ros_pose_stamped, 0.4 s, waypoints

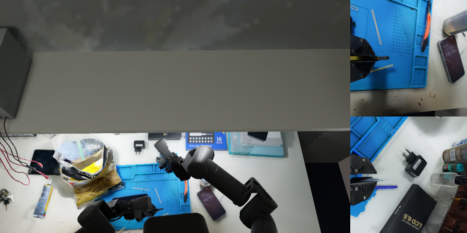R 465 61 73, 44 38 -82, 65 -76 -1, 15. L 226 97 55, 8 -56 -83, -99 -14 0, 10. Camera 60 -8 1296, 45 0 -89, -1 -100 -1
right_pose: {position: {x: 0.4652, y: 0.0611, z: 0.0732}, orientation: {x: -0.895, y: -0.327, z: -0.284, w: 0.109}}
right_gripper: {position: 0.0154}
left_pose: {position: {x: 0.2259, y: 0.0973, z: 0.0545}, orientation: {x: 0.723, y: -0.625, z: 0.221, w: 0.194}}
left_gripper: {position: 0.0102}

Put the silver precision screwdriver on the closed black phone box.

right_pose: {position: {x: 0.5293, y: 0.0670, z: 0.0726}, orientation: {x: -0.900, y: -0.312, z: -0.287, w: 0.096}}
right_gripper: {position: 0.0000}
left_pose: {position: {x: 0.2390, y: 0.0407, z: 0.0400}, orientation: {x: 0.771, y: -0.562, z: 0.241, w: 0.178}}
left_gripper: {position: 0.0000}
